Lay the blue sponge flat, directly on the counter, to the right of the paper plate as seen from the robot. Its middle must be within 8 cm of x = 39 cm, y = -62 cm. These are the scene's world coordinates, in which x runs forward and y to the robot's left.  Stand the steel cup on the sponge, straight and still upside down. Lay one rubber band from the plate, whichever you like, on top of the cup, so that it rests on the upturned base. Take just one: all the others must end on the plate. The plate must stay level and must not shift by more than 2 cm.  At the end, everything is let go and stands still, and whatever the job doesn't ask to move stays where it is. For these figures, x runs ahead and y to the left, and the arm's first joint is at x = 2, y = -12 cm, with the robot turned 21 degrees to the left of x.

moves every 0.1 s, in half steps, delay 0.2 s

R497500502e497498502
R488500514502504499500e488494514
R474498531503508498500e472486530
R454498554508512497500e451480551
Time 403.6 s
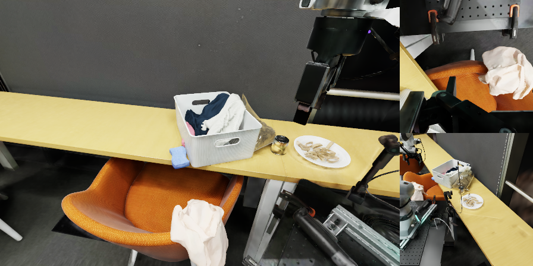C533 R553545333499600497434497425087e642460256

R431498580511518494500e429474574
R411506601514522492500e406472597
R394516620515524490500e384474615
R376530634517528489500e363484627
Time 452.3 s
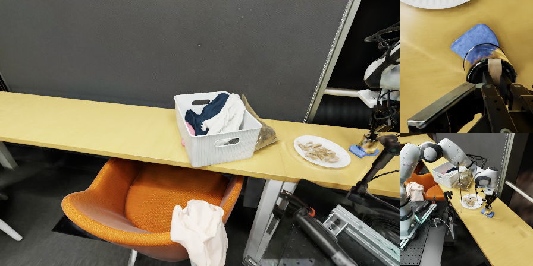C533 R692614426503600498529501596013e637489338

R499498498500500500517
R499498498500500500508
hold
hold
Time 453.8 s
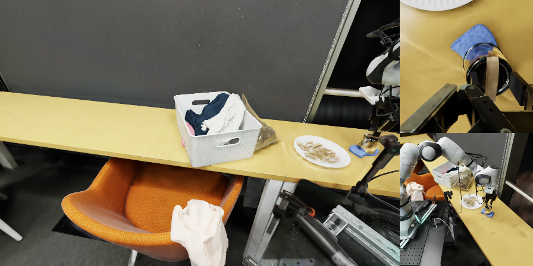C533 R692608426503600499529500596050e636486336

R523426500498500497536
R525440503496498495527
R521464504496498495518
R518484506498496494509
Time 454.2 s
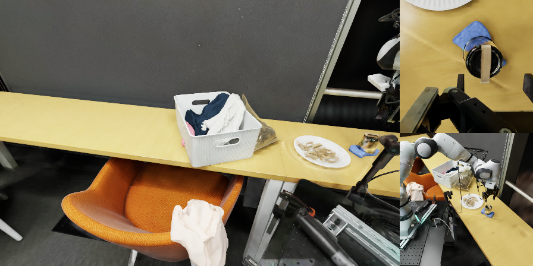C533 R693595426501600500531500595079e636482332

R515498506498496494500
R515502506498496494500
R515502506498496494500
R515502506498496494500
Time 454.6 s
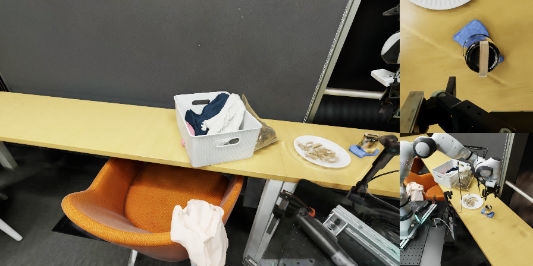C533 R693593426501600500531500595088e636481331

R513502507498498494500
R511504507
R508504507
R505506506
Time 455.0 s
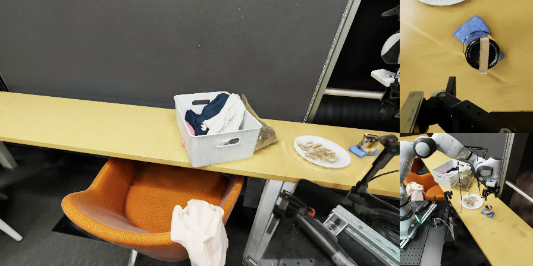C533 R695593426503600499529500596088e636481331

R504506505
R502504503
hold
hold
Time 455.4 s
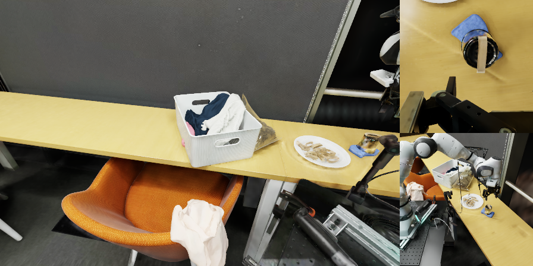C533 R695594426504600499529500596088e636482332

hold
hold
hold
hold
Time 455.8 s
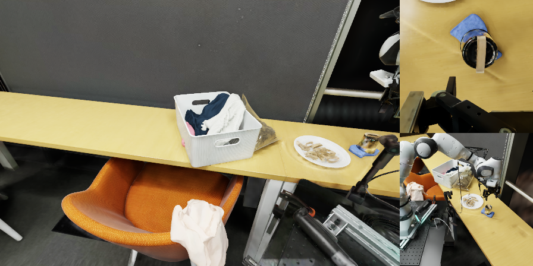C533 R695594427504600499529500596088e636482332

hold
hold
hold
hold
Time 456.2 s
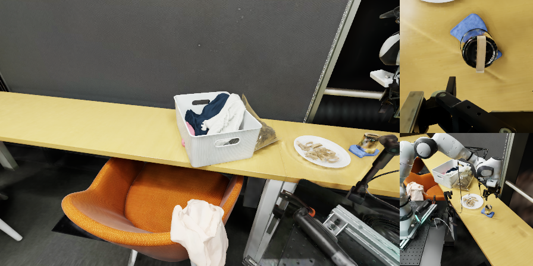C533 R695594426504600499530500596088e636482332

hold
hold
hold
hold
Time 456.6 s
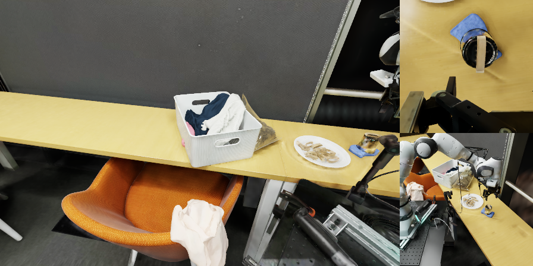C533 R695594426504600499530500596088e636482332

hold
hold
hold
hold
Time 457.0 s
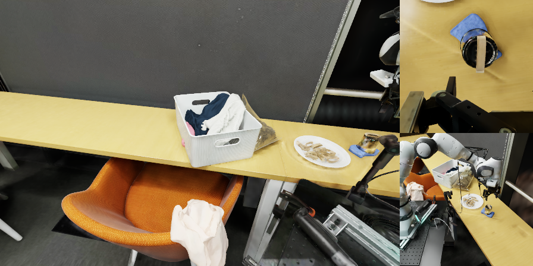C533 R695594426504600499530500596088e636482332

done
